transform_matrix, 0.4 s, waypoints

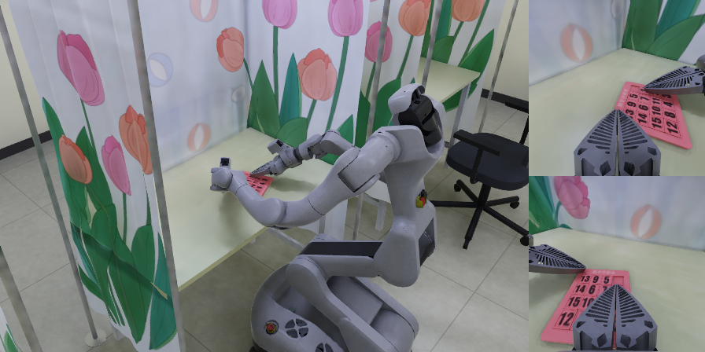R 499 -130 26, 78 24 -58, 30 -96 0, 0. L 535 -9 26, 42 -65 -63, -84 -54 0, 0. Base. Camera -562 1311 1243, 47 -68 -56, -82 -57 0
right matrix: 0.557 0.295 0.776 0.499 0.172 -0.955 0.240 -0.130 0.813 0.000 -0.583 0.026; gripper: 0.000
left matrix: 0.338 -0.844 0.417 0.535 -0.535 -0.537 -0.652 -0.009 0.774 -0.003 -0.633 0.026; gripper: 0.000
base: 0.000 0.000 0.000

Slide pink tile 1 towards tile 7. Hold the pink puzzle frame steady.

right matrix: 0.570 0.299 0.766 0.494 0.172 -0.954 0.244 -0.116 0.804 -0.007 -0.595 0.030
left matrix: 0.350 -0.841 0.413 0.532 -0.540 -0.541 -0.645 -0.007 0.766 0.003 -0.643 0.019
